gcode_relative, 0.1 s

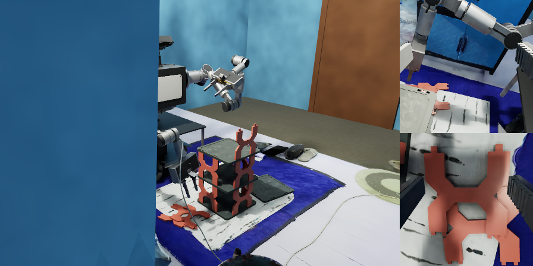R 548 -201 183, 18 18 -97, 20 -97 -14, 56. L 387 71 607, 2 -91 -41, -96 -13 23, 69. Camera 1500 -998 938, -70 62 -34, 66 75 0

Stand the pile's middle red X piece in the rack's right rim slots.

T1 G91 G1 X0.0 Y0.0 Z0.0 A0.0 B0.0 C0.0 S56.5
T2 G91 G1 X-15.8 Y5.8 Z8.1 A-1.3 B-2.1 C-3.2 S69.6
